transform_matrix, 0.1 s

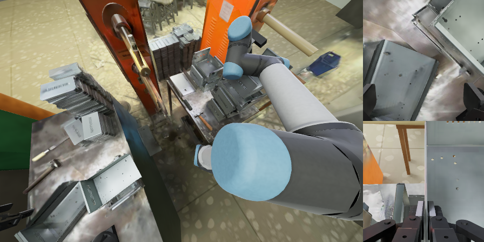R 400 -780 356, -5 -65 -76, -100 8 1, 3. L 328 410 326, 0 -2 -100, -66 -75 1, 85. Camera 151 -182 792, 31 -20 -93, -53 -85 0
right matrix: -0.053 -0.997 -0.054 0.400 -0.757 0.075 -0.649 -0.780 0.652 0.007 -0.759 0.356; gripper: 0.003
left matrix: 0.748 -0.664 0.004 0.328 -0.664 -0.748 -0.016 0.410 0.014 0.009 -1.000 0.326; gripper: 0.085

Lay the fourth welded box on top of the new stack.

right matrix: -0.056 -0.997 -0.049 0.400 -0.751 0.074 -0.656 -0.781 0.658 0.000 -0.753 0.365; gripper: 0.000
left matrix: 0.748 -0.664 0.004 0.328 -0.664 -0.748 -0.016 0.410 0.014 0.010 -1.000 0.326
